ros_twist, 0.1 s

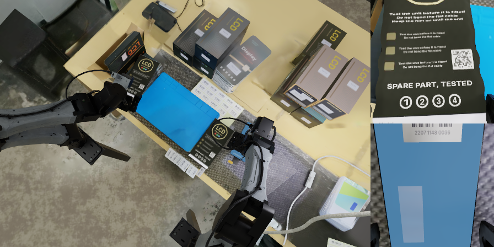R 401 -227 19, 12 1 -99, 14 -99 0, 86. L 277 268 82, 67 15 -72, 22 -98 -1, 97. Camera 153 -111 924, 19 14 -97, 63 -78 1

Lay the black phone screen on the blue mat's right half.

right_twist: {linear: {x: 0.000, y: 0.000, z: 0.000}, angular: {x: 0.00, y: 0.00, z: 0.00}}
right_gripper: {position: 0.085}
left_twist: {linear: {x: 0.000, y: 0.000, z: 0.000}, angular: {x: 0.00, y: 0.00, z: 0.00}}
left_gripper: {position: 0.098}
